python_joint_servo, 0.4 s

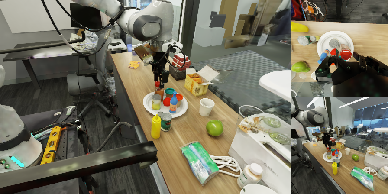R joints 0 19 7 -107 -4 126 7, 625 77 104, 0 0 -100, -2 100 0, 59. Camera 361 -532 505, 25 77 -59, 95 -31 0
arm.servo_j([0.008, 0.329, 0.125, -1.866, -0.062, 2.202, 0.129])
arm.gripper.move(0.059)

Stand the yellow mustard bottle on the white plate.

arm.servo_j([-0.017, 0.237, 0.108, -1.887, -0.046, 2.128, 0.122])
